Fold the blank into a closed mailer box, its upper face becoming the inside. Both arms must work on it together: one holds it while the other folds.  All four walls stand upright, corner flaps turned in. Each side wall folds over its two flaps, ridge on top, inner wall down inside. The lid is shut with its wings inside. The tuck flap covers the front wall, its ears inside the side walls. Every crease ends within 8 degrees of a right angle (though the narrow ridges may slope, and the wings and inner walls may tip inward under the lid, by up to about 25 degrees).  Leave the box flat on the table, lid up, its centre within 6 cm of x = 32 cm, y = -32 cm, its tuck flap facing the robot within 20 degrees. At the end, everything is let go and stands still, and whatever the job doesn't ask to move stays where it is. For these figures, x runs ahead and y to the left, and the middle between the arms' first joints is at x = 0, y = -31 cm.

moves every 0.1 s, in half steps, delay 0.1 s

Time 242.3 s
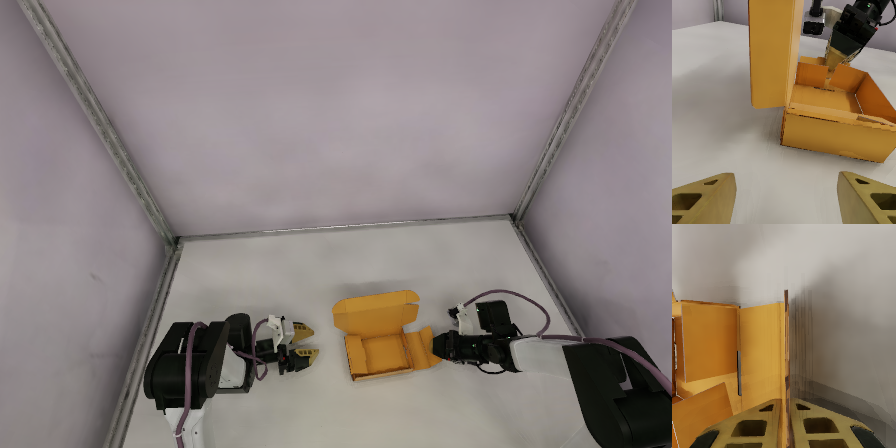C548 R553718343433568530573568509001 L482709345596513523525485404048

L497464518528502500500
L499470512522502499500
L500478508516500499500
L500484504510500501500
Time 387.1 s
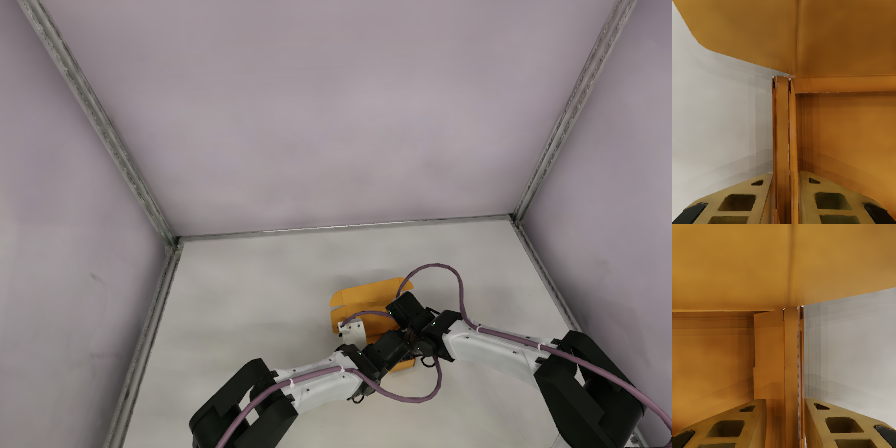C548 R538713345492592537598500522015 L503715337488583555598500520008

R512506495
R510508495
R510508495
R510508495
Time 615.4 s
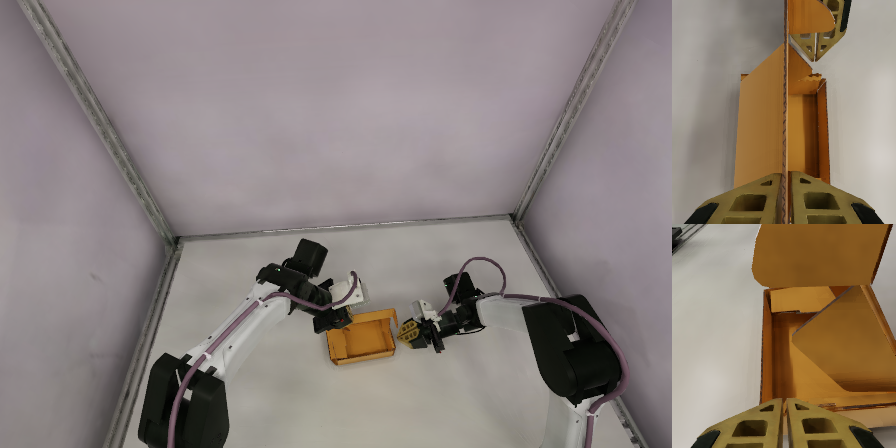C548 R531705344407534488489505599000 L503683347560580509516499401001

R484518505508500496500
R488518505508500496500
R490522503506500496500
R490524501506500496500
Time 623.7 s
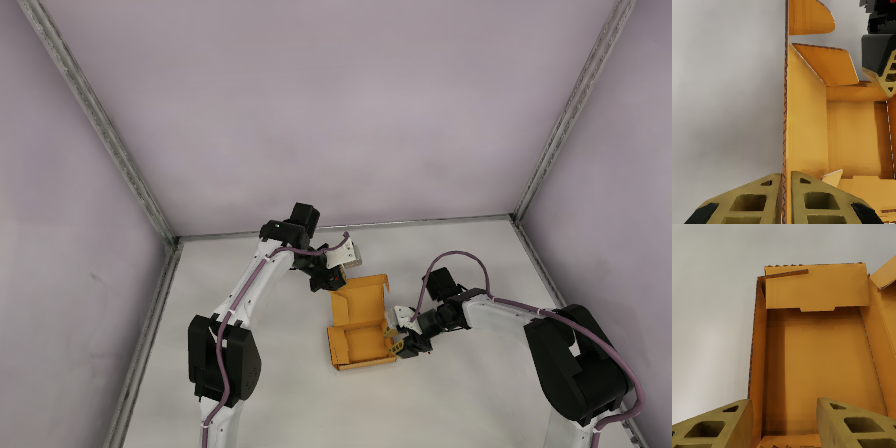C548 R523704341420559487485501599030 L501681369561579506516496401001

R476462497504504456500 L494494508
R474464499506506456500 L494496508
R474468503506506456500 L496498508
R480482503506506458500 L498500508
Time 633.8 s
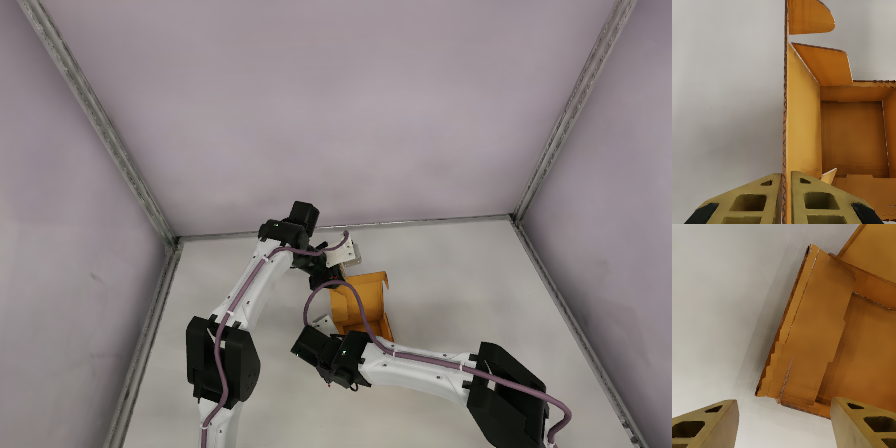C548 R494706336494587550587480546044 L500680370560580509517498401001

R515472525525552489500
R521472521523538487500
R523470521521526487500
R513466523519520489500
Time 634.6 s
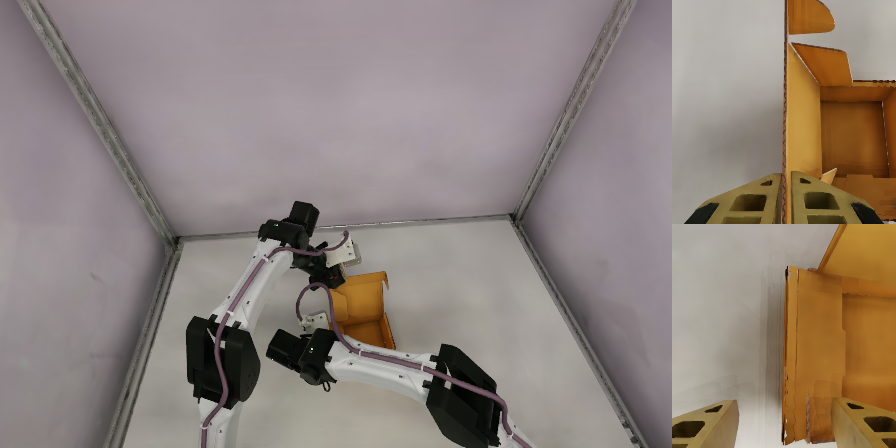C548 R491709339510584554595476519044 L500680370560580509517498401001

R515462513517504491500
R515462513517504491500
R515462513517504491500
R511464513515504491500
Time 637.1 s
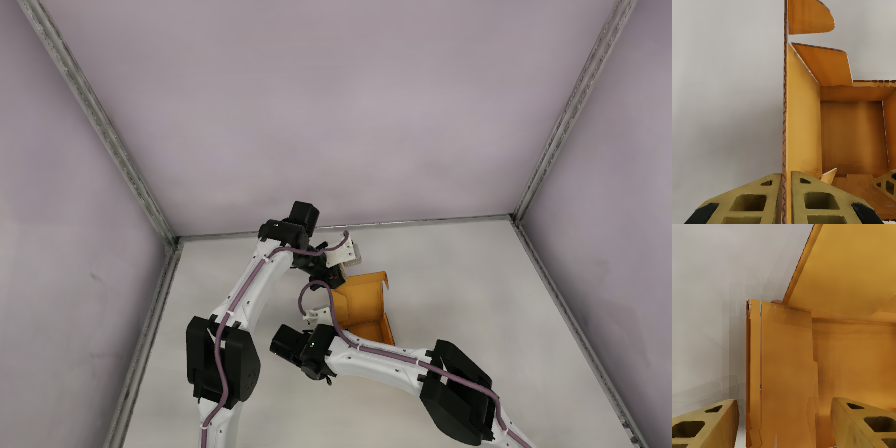C548 R495710346518579559594469514044 L500680370560580509517498401001

R507508514
R507502514500496506500
R503496514502496506500
R499490516502498508500
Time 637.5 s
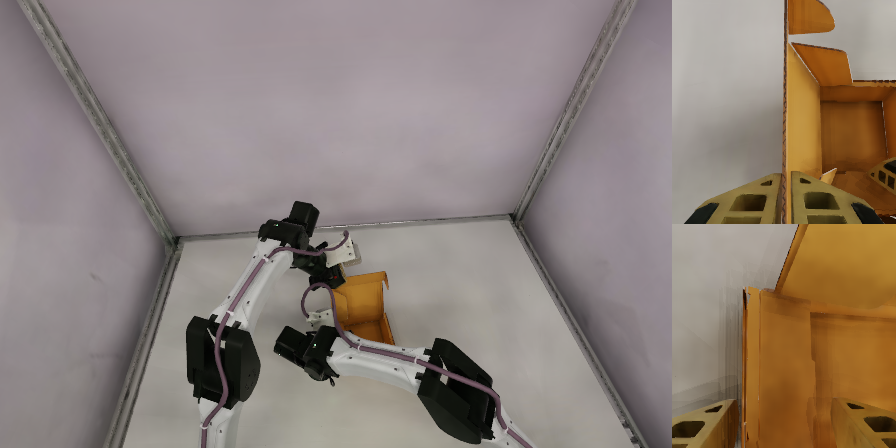C548 R497713346519579558593467515044 L500680370560580509517498401001

R497482516501498510500
R497480516501500510500
R497480516501500510500
R497480516501500510500
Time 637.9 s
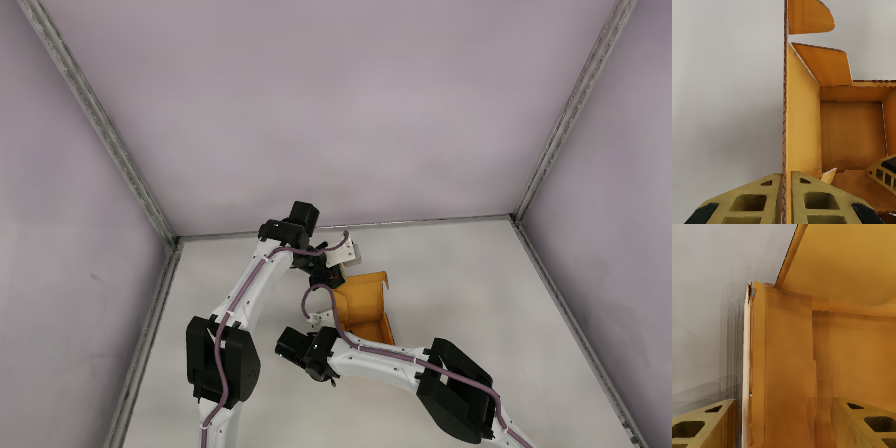C548 R497714346519579558593466515044 L501680370560580509516498401001

R497482512501500510500
R498482508502500508500
R496488504
R496496502
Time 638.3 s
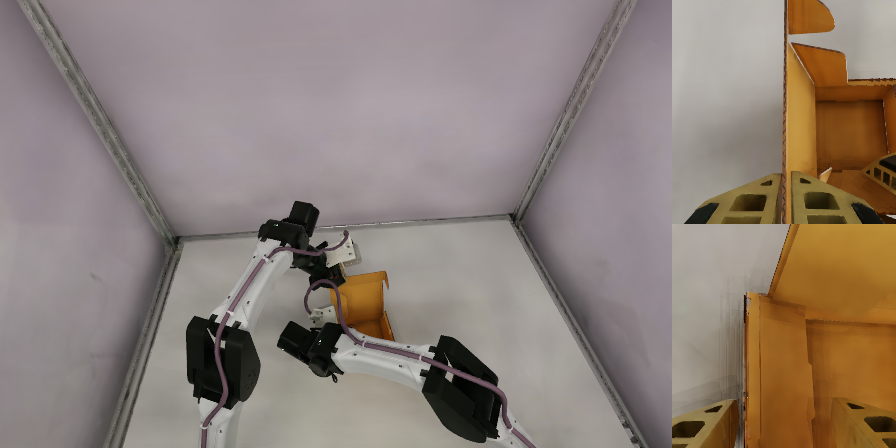C548 R497711348516579559594470515044 L501680370560579509516499401001

R498504498
R498506498
R498506498
R498506498
R498506498
R498506498
R498506498
R498506498
R498506498
R496506500498500504492
R494508504495500510492
R496510506493500516492
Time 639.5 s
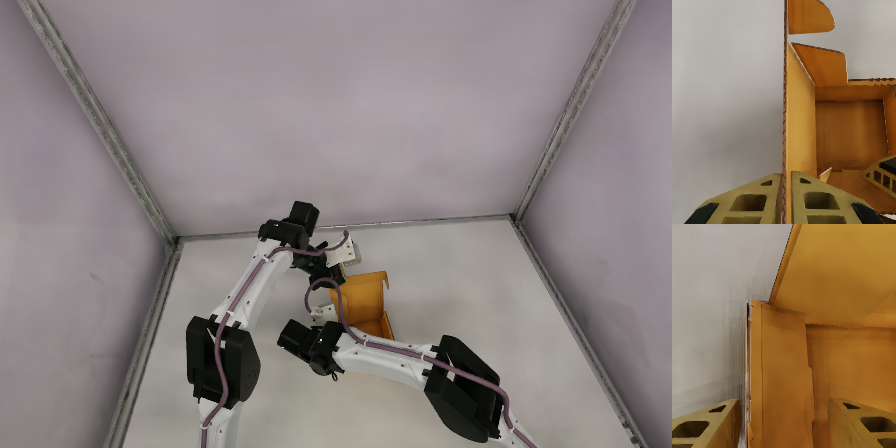C548 R496711348515580559595472515039 L501680370560579509516499401001

R500510506493500518500
R502502508493500522500
R498490508497500524500
R498488508497500524500
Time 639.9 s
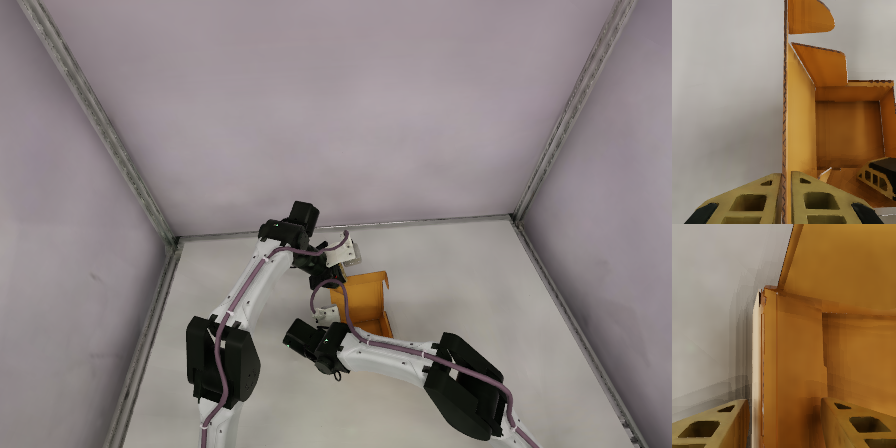C548 R497715348509583555596479516034 L501680370560579509516499401001

R496490508497502522500
R494492508497502520493
R492496508497502520493
R494496506497502518491
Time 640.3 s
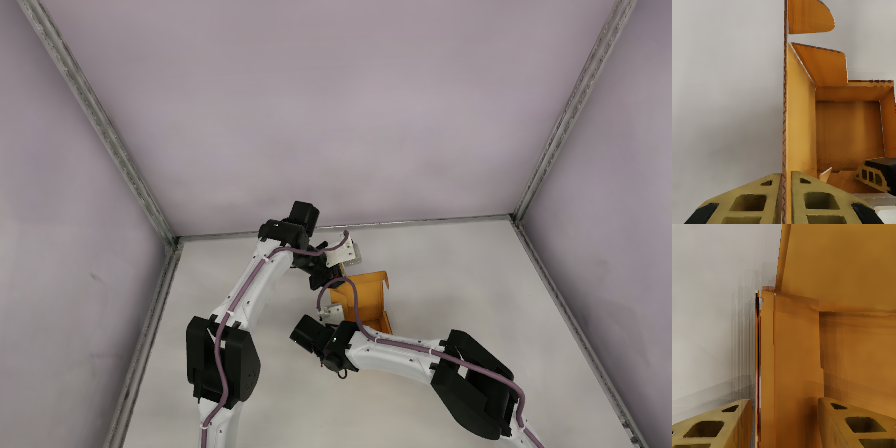C548 R496716348502585553598488516029 L501680370560579509516499401001

R494494506497502518494
R494490506497502514492
R494490504499502512494
R498488504500502508500
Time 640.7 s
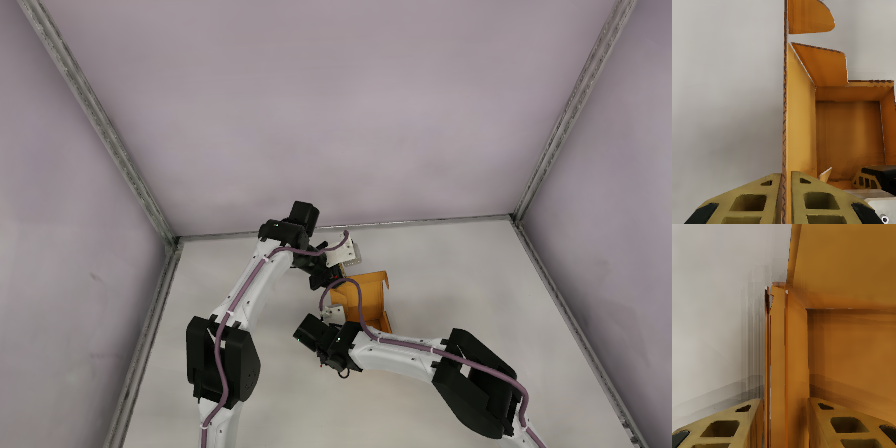C548 R495718348497586551598494517020 L501680370560579509516499401001

R500488504500502506500
R500486506502502506500
R500486506502504506500
R500486506502502506500
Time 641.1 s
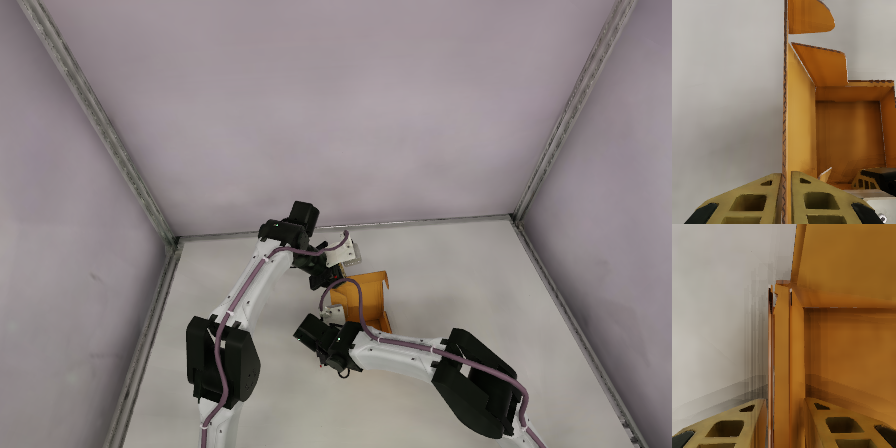C548 R495718348496586550598495517017 L501680370560579509516499401001

R500484506502502506500
R500486504502502506500
R500486504
R500488504
R500494504
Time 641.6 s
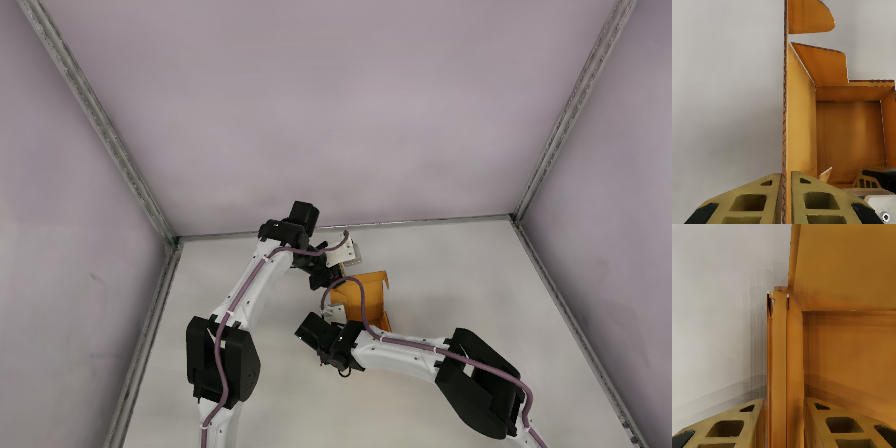C548 R495717348494586550599497517017 L501680371560579509517499401001

hold
hold
hold
R500502500500502498494
R498502498500502498494
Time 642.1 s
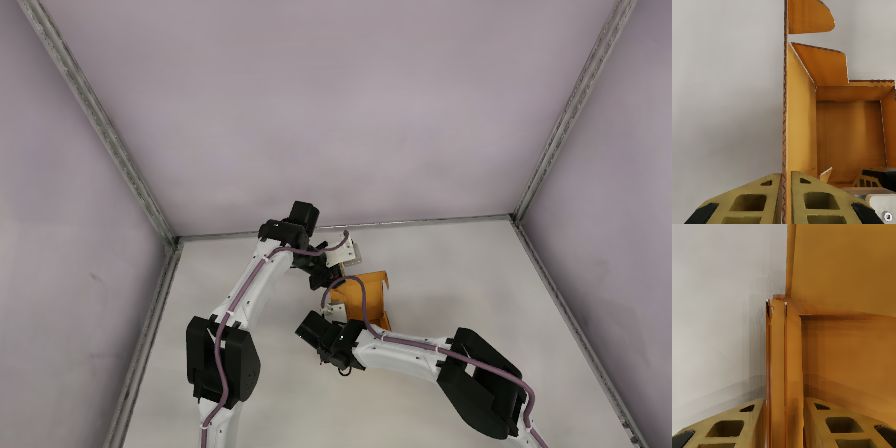C548 R494716348493586551599498516015 L501680371560579509517499401001

R498502498500500498494
R498502498
R498502498
R498504496
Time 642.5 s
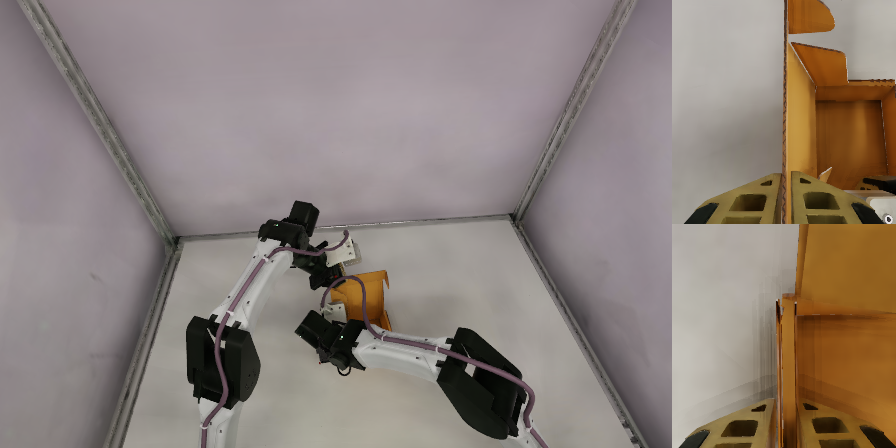C548 R494716348492586551599500516007 L501680371560579509516499401001

R498504496
R498502496
R498504496
R500504496
R500504498
hold
R502504500
R502506500
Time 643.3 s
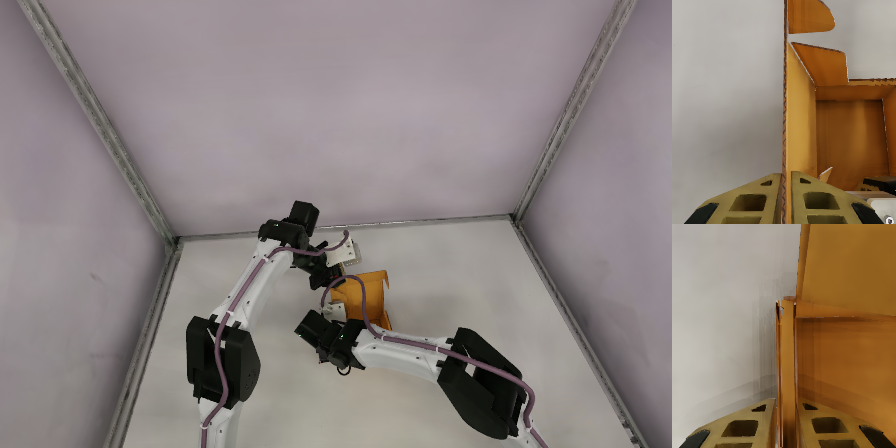C548 R494715349492586551599500516007 L501680371560579509516499401001

R502508500
R504510500
R502510500
R502510500
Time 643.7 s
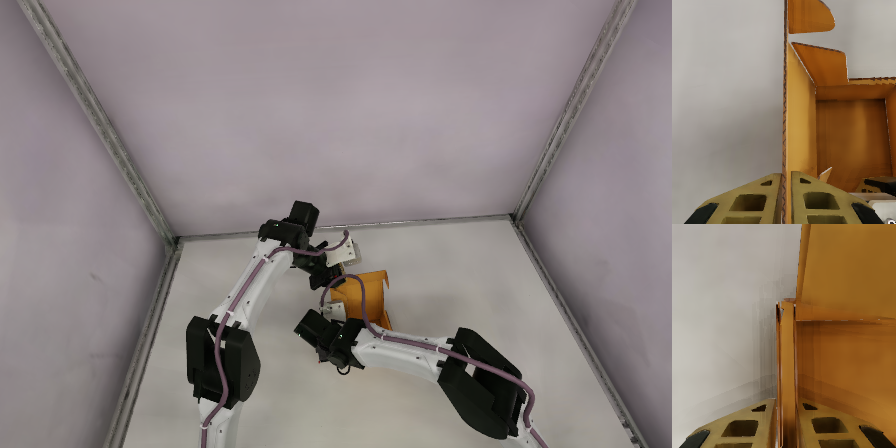C548 R494715349493586551599499516007 L501680371560579509516499401001

R502510500
R504510500
R504508498
R502508498
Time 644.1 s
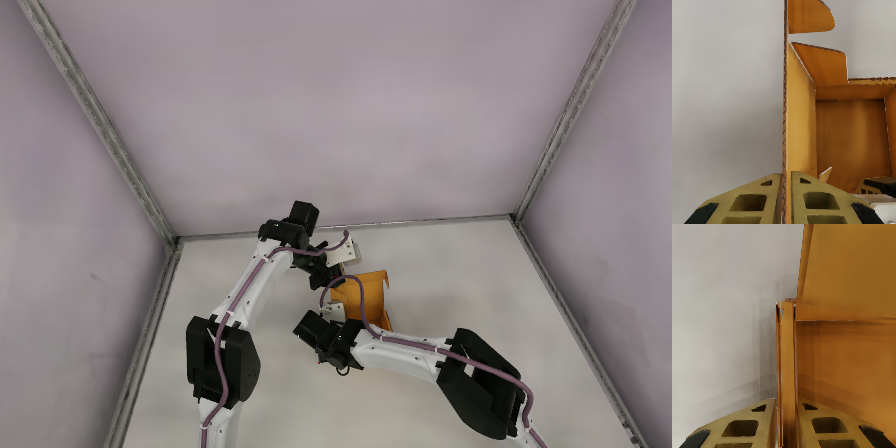C548 R494715349493585552599498516007 L501680371560579509516499401001

R502508498
R502508498
R502508498
R500506496
R500506496
R500506498
R502504498
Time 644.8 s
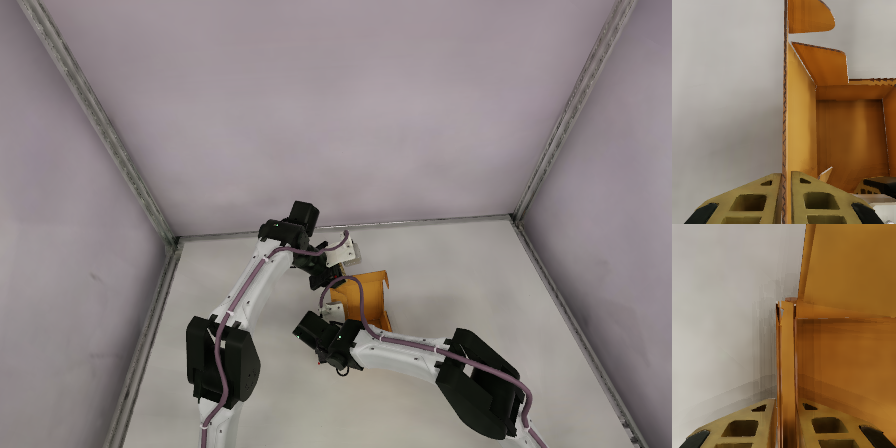C548 R494715348494586551599498516007 L501680371560579509516499401001

hold
hold
hold
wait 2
R504502498498500500522
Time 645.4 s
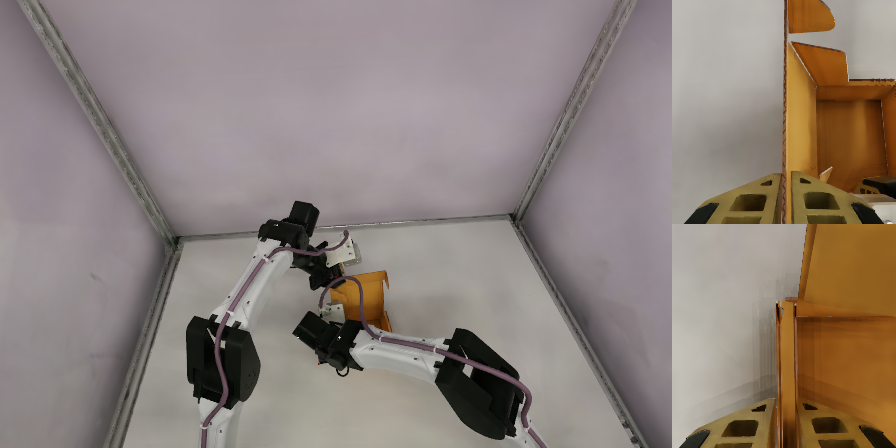C548 R494716348494586551599498516007 L501680371560579509516499401001

R504502498500500500522
R502500500500500500512
R500494502
R498478494
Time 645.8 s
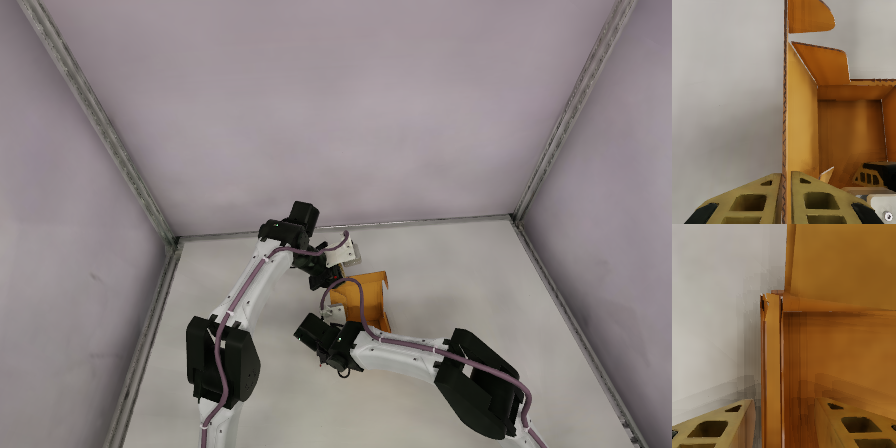C548 R495717348495586551599497516028 L500680370560580509517499401001

R499464484
R501452476
R506438470
R504424462
R502410460504500506500
R504414466509496511500
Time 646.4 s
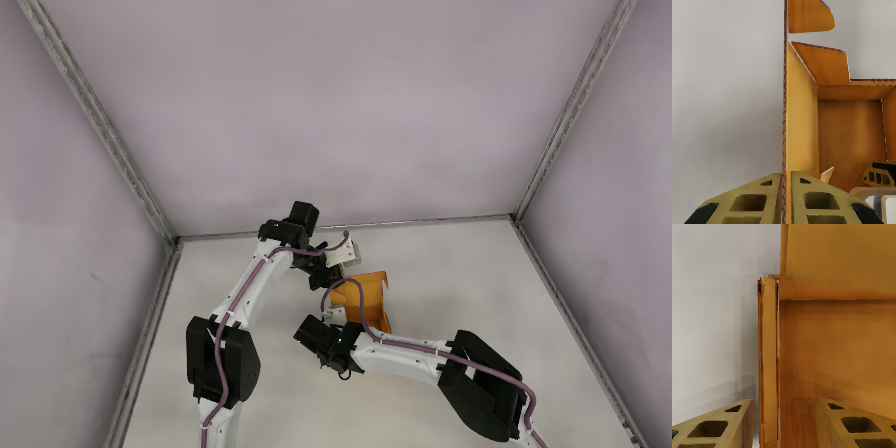C548 R495716346496587550599496516028 L500680370559580509517499401001

R509424474515492515500
R513434483521490517500
R500432494527486521500
R498428504529484524500
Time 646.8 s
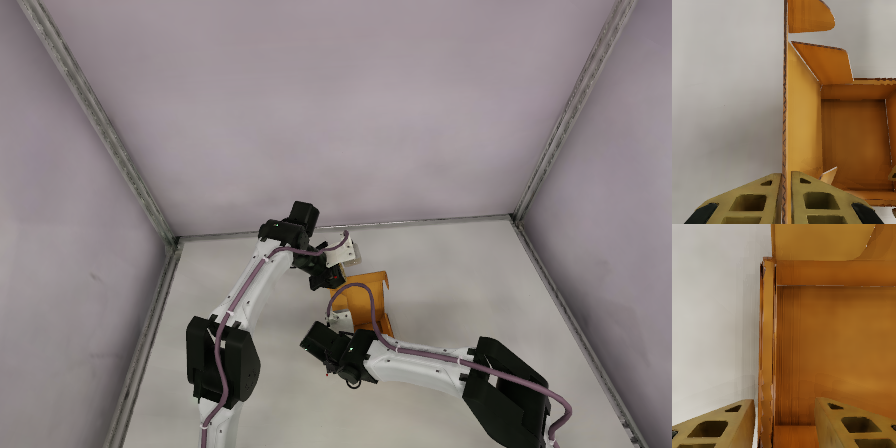C548 R498710340491585551598499519028 L501680370560579509517498401001

R499426510531484524500
R501426514531484524500
R501428516531484524500
R505432520531484524500 L496502498
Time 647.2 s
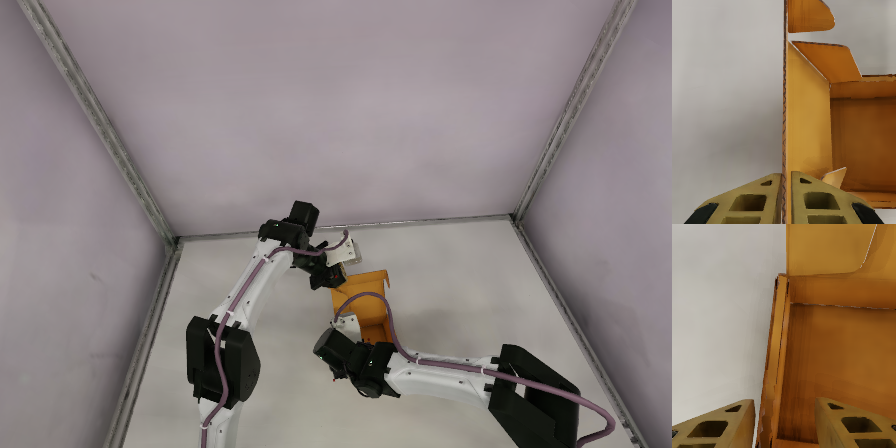C548 R499707338479579558596506528028 L501680371561579509517499401001

R509434525531484524500 L496502498
R512436531529486524500 L496502498
R516436537529488522500 L496502498
R516436539531490522500 L496502496
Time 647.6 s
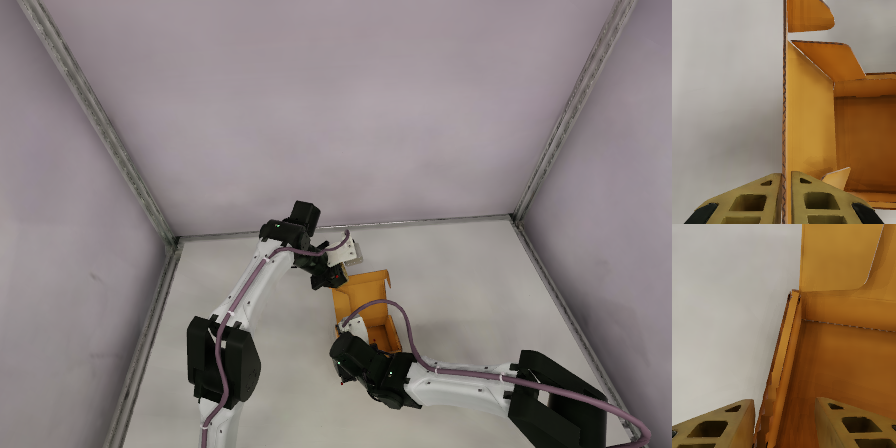C548 R500705338468572561592510537028 L502680371561579509516499401001

R500430532531484528500
R485422527532480534500
R479418527532478538500
R476416529532478538500
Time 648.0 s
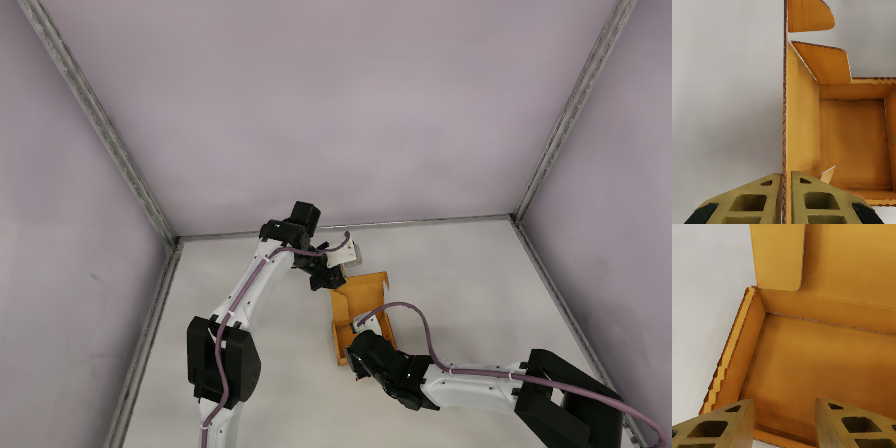C548 R507706342464566566591509541028 L501681370559580509516499401001

R476416529532478538500
R474414529534476538500
R474414529534476538500
R470416528534476538500
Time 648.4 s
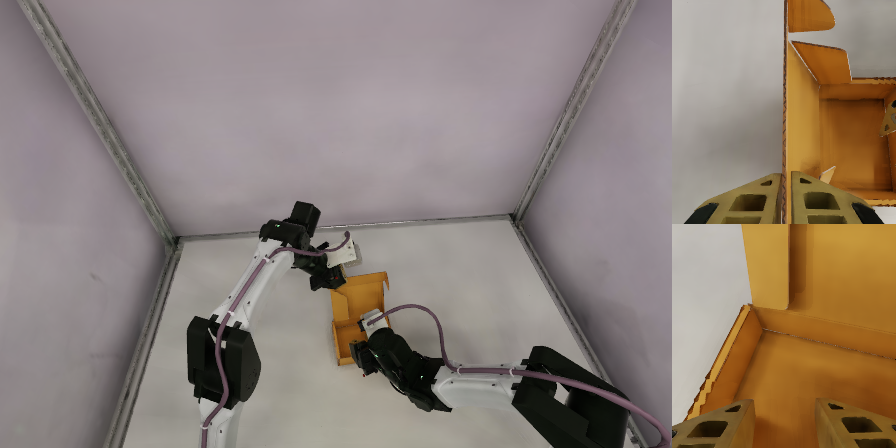C548 R509705345454557568587513547028 L501681370559580509516499401001

R468422528534476536500
R466432528534476534500
R469448526532476532500
R471458526529478528500
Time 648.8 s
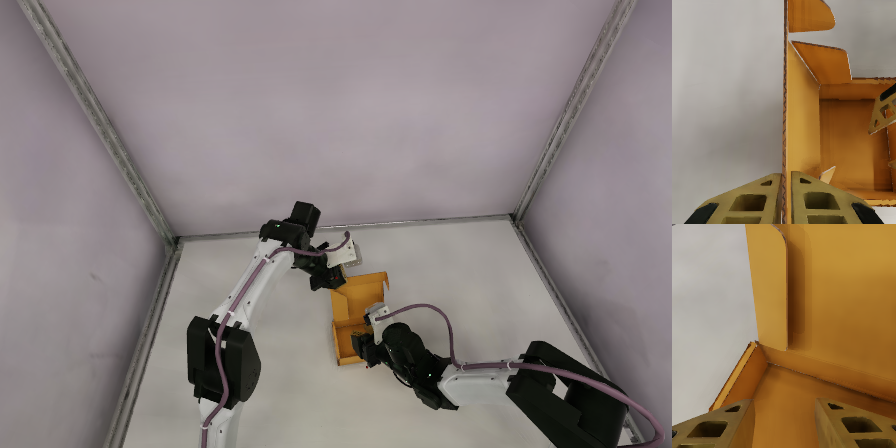C548 R508702350444545570582517555028 L501681370559580509516499401001

R471456526527480525500
R469450524525482525500
R471446516523484521500
R469448514519486519500
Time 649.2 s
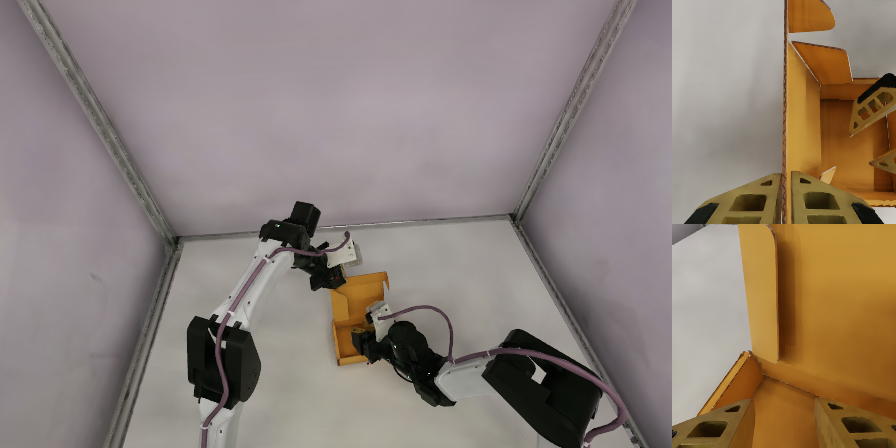C548 R508704353439539569578518559028 L501681370559580509516499401001

R469450512519488517500
R467456516517490515500
R467458518515492515500
R467452520517492517500
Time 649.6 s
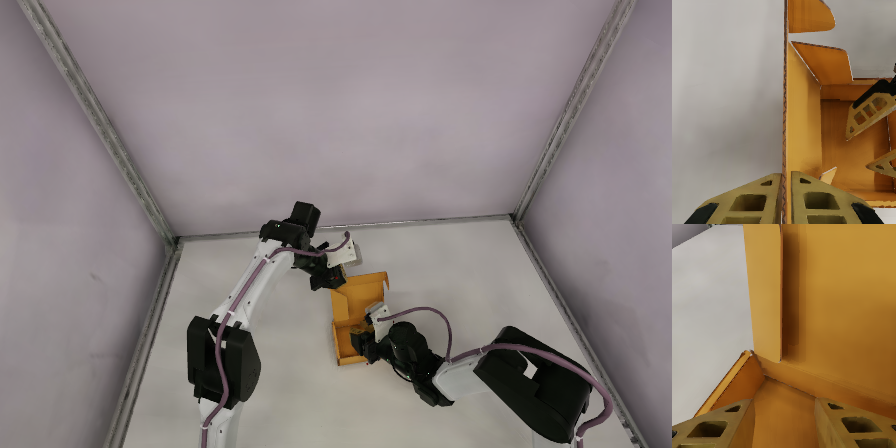C548 R507706354437538568577518561028 L501681370560580509516499401001

R469444518517492517500
R471442516517492517500
R473440515517492517500
R473442515517492517500
